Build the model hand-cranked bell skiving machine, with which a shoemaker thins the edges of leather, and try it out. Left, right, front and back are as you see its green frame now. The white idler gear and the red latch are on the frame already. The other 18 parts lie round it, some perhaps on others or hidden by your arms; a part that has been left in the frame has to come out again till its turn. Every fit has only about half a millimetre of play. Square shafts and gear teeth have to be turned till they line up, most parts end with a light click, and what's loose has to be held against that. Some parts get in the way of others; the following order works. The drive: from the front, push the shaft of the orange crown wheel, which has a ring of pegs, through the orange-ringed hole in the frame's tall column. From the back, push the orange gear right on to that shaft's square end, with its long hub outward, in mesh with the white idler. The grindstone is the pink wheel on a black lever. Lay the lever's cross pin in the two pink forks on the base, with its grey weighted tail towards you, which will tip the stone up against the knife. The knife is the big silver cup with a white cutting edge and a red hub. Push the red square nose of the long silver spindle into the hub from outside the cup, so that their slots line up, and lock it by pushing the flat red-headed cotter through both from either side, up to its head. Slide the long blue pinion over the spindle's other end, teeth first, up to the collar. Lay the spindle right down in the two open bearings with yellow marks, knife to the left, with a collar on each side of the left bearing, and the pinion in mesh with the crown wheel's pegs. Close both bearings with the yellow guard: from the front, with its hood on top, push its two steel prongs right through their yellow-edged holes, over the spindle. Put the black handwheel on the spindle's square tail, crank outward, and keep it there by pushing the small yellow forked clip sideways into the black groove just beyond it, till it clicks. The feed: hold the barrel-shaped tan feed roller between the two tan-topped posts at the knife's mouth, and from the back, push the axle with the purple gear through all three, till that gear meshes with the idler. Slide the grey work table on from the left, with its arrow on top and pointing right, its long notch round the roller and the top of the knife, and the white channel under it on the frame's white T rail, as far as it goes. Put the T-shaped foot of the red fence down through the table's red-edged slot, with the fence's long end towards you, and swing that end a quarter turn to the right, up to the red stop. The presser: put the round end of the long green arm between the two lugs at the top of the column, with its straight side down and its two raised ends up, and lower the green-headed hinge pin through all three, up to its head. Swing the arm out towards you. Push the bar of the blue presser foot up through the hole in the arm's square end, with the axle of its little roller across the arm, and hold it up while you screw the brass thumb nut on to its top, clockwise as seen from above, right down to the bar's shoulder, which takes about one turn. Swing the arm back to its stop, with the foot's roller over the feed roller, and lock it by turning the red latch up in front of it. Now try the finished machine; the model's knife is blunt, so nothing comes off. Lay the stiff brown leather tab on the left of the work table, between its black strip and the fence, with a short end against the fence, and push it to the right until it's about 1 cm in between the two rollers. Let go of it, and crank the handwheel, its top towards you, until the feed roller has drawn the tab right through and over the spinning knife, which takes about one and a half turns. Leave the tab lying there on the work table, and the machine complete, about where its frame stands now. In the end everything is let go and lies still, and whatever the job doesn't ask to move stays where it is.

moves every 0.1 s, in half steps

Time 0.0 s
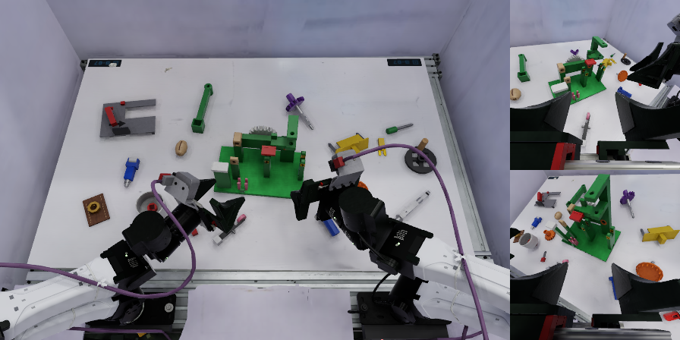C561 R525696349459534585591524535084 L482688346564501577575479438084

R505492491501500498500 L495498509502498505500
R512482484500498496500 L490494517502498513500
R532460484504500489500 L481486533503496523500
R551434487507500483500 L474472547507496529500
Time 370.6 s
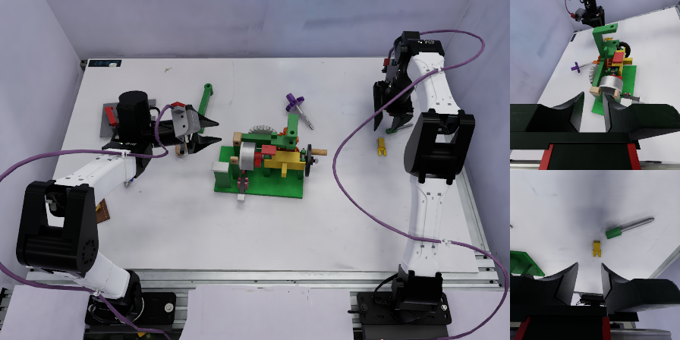C561 R583721405494600507599507491043 L476690383595518526519532407035

R519532483482490483500
R515530485485494485500
R510528490488496489500
R508524491490498490500
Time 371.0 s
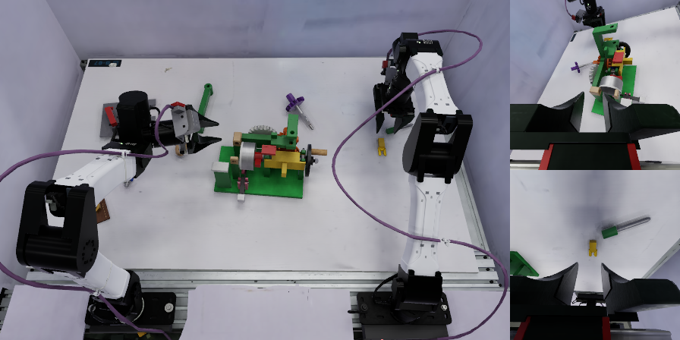C561 R584722404497600504600504494043 L476690383595518526519532407035

R505524491489498491500
R505524491491500492500
R504524493491500492500
R502522492492500493500
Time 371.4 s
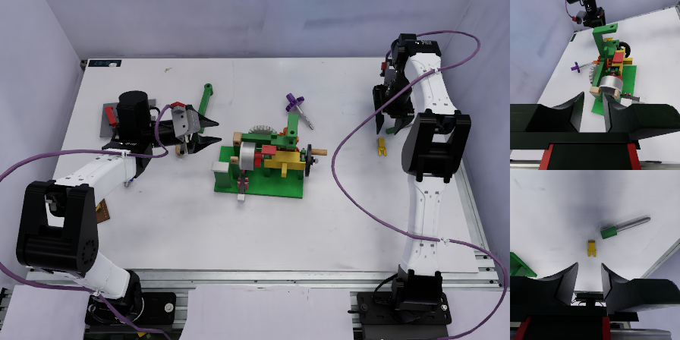C561 R585724404498600502600502495043 L476690383595518526519532407035

R501516494494500494500
R502506497
R503498499
hold
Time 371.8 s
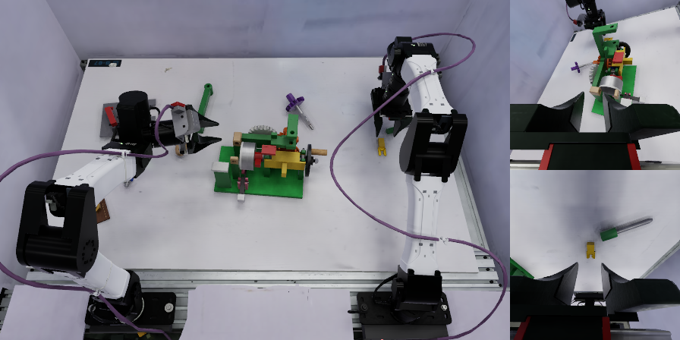C561 R585725403501600500600499495043 L476690383595518526519532407035

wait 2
R501494503502502501500
R501490507504502500500
R501488507506502501500
R499488506506502501500
R499488506
R498488503
R498488503
R498488503
R496496503
R497504501
R498518499502502501500
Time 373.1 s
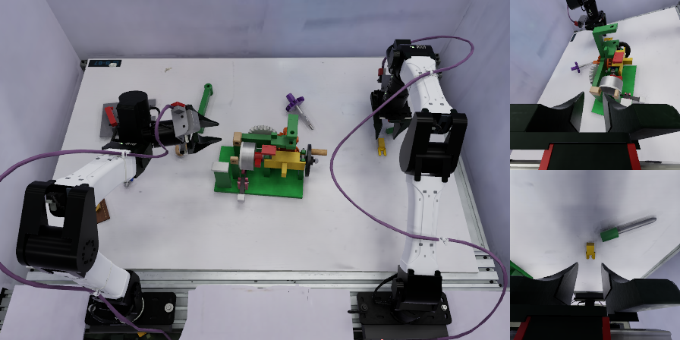C561 R585728402501600498600499495043 L476690383595518526519532407035

R498520503
R500514509506502501500
R499514511506502501500
R499508513506502501500
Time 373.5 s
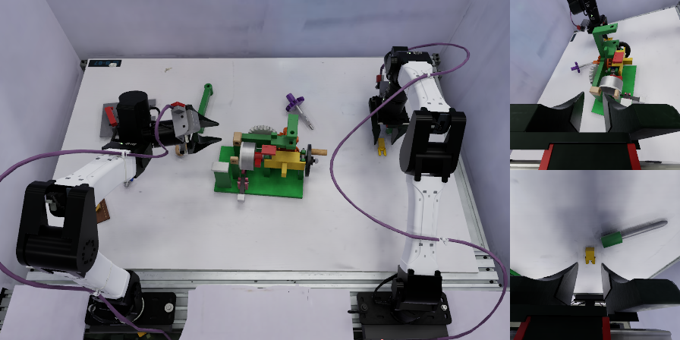C561 R585732401501600497600499495043 L476690383595518526519532407035

R498510512506502501500
R498512508
R497516505
R497516505
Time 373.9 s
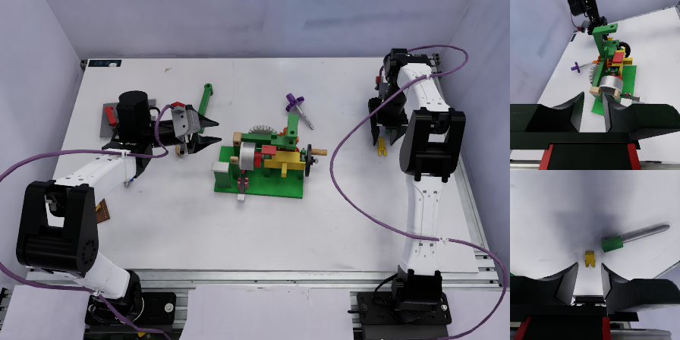C561 R585734402501600497600499495043 L476690383595518526519532407035

R496516507
R496512507
R498506508
R498500508
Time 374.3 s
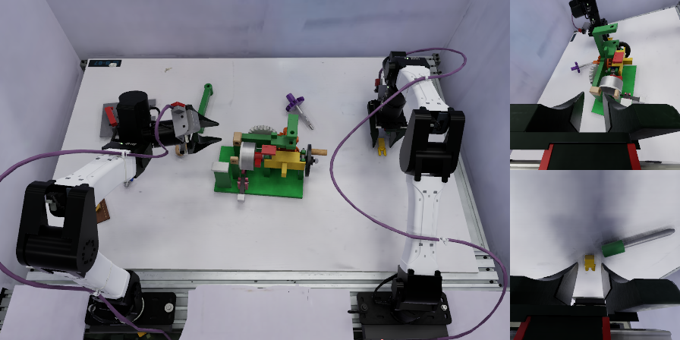C561 R585736402501600497600499495043 L476690383595518526519532407035

R499498506
R497498505
R497496505
R497494505504500500460
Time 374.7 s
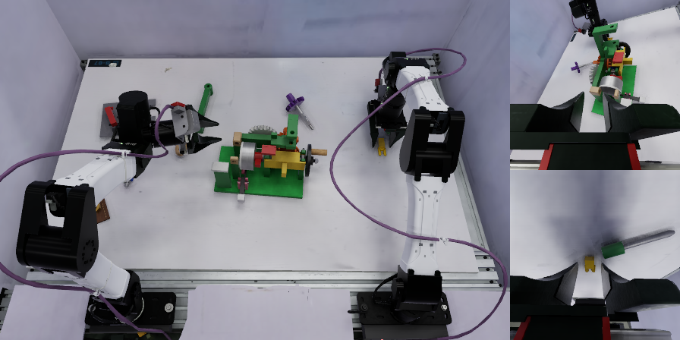C561 R585736402501600498600499494038 L476690383595518526519532407035

R498494503503500502460
R498494503502500501468
R498494503502500501481
R498494503502500501481
R498494503502500501481
R498494503
R498494503
R498494503
R501496503
R501496503
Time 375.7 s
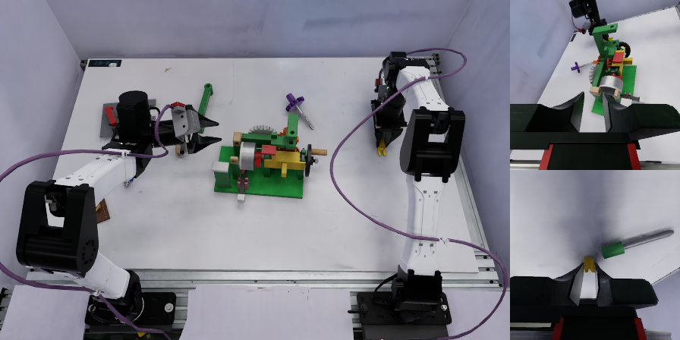C561 R585736402501600498600499494020 L476690383595518526519532407035

R501496503
R501496503
R501496503
R501496503
R501496503
R501496503
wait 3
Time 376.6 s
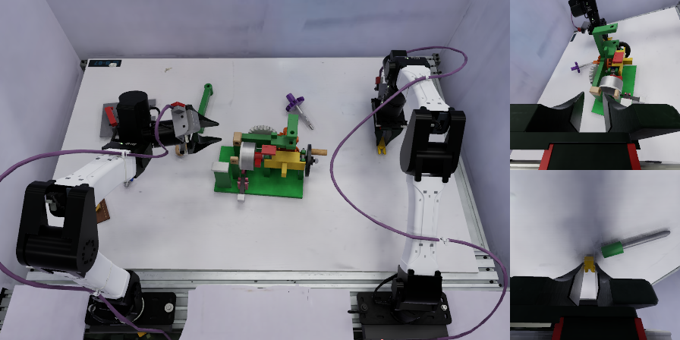C561 R585736403501600500600499494020 L476690383595518526519532407035

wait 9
R501502498500500500514
R501502498500500500514
R499502497500500500526
R499502497500500500515
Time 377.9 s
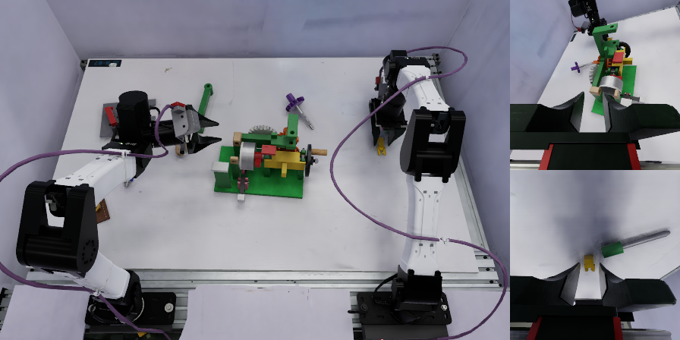C561 R585736403501600500600499494040 L476690383595518526519532407035

R499502497499500502510
hold
R499504497
R497504496
R497504496
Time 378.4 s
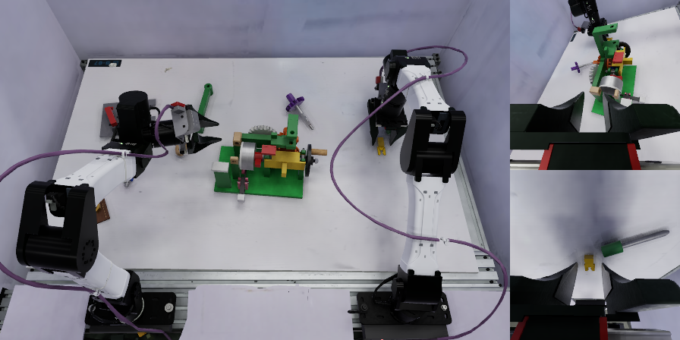C561 R585735403501600500600499494045 L476690383595518526519532407035

R499504497
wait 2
R500498500
R499494502
R499480502
R501466503500498500500
R501450507
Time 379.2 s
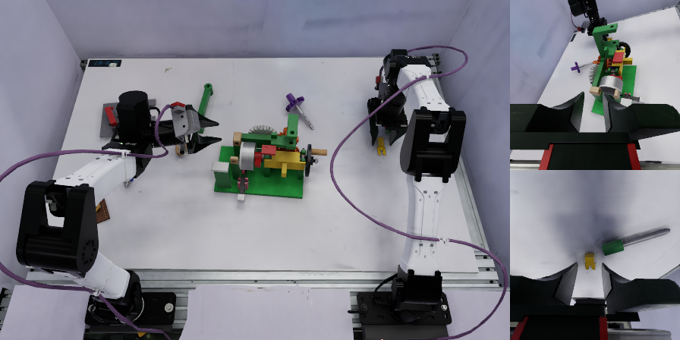C561 R584734403500600500600500494045 L476690383595518526519532407035

R502440508
R500448504
R500462496
R499484490494496499500
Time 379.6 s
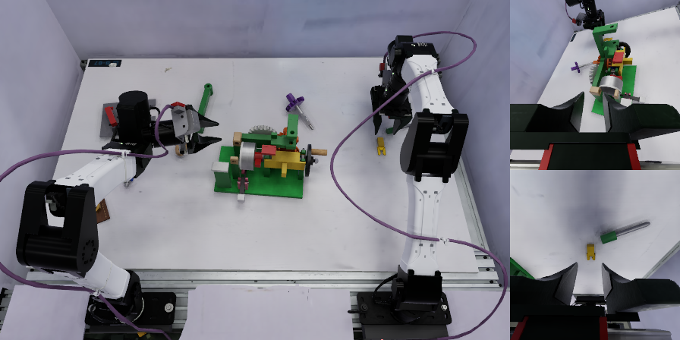C561 R584725405500600503600500494045 L476690383595518526519532407035

R500500488491498500500
R500506491494498499500
R502508497
R503510499
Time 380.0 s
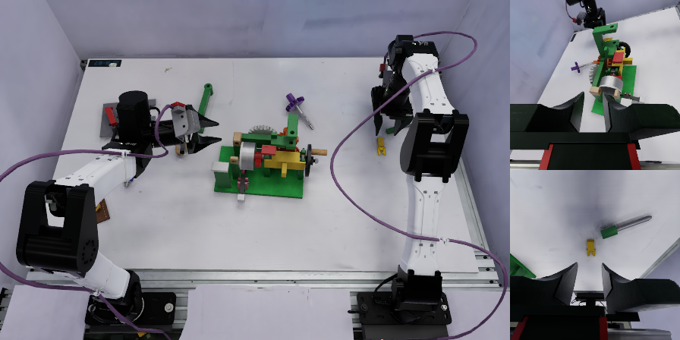C561 R584724403500600501600500494045 L476690383595518526519532407035

R503510499
R503510499
R503510499
R502510501
R502510501
R502510501
R501512498
R502510497
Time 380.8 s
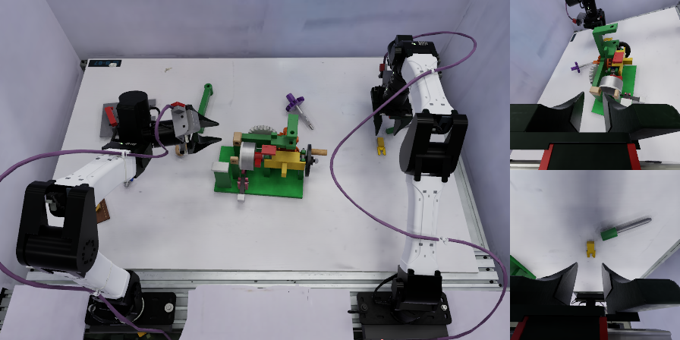C561 R584725404500600501600500494045 L476690383595518526519532407035

R501504498
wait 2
R501506498
R500510500
R498512499497498501500
R499512497
R499512497
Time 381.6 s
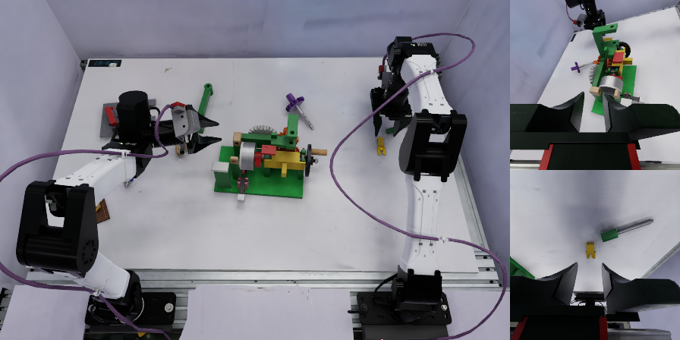C561 R584726404500600500600500495045 L476690383595518526519532407035

R500506500
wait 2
R498502503
R500506504
R500520504
R501530503
R499536502
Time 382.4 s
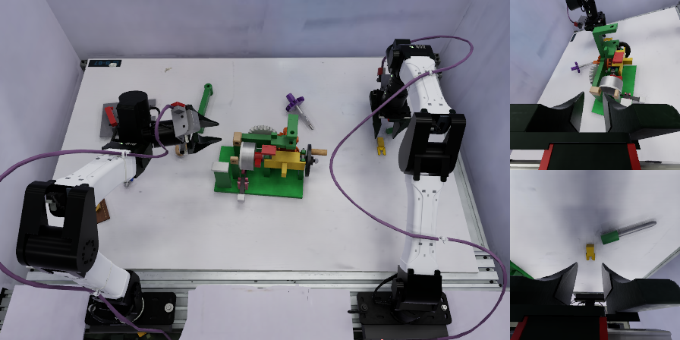C561 R584728403500600499600500495045 L476690383595518526519532407035

R498538503
R499534506
R500530509
R501528507
